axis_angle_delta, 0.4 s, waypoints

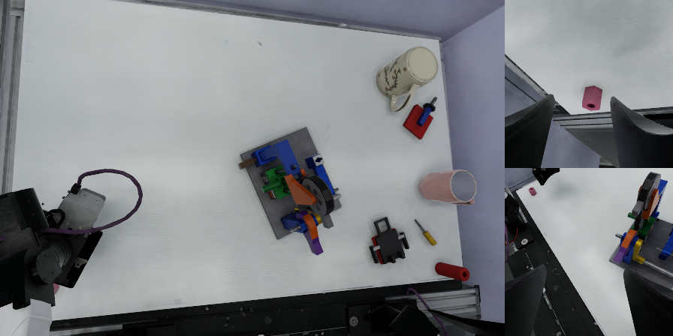R 93 -155 322, 50 84 -21, 83 -54 -15, 76. L 199 426 66, 6 14 -99, -42 -89 -15, 55. Camera 297 199 700, 12 -23 -97, -2 -97 23

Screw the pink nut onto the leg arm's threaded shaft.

right position: 0.2 0.0 -0.2; rotation: -0.11 0.51 -0.86 0.6; gripper: 7.6
left position: -3.6 1.1 -0.1; rotation: -0.07 0.96 -0.29 12.5; gripper: 5.6
